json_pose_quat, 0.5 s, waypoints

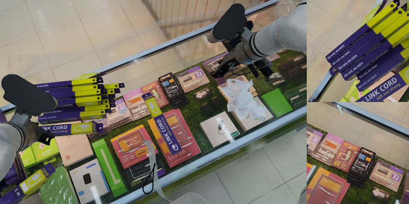R 396 -299 101, 34 6 -94, 45 -89 11, 39. L 425 211 121, 41 -2 -91, -75 -57 -33, 30. Camera 118 43 743, 37 -18 -91, -43 -90 0
{"right": {"position": [0.396, -0.299, 0.101], "rotation": [0.012, 0.955, 0.236, 0.177], "gripper": 0.039}, "left": {"position": [0.425, 0.211, 0.121], "rotation": [0.089, -0.865, 0.454, -0.193], "gripper": 0.030}}

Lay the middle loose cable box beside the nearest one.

{"right": {"position": [0.396, -0.220, 0.098], "rotation": [-0.008, 0.932, 0.316, 0.178], "gripper": 0.040}, "left": {"position": [0.437, 0.267, 0.132], "rotation": [0.099, -0.824, 0.522, -0.196], "gripper": 0.029}}
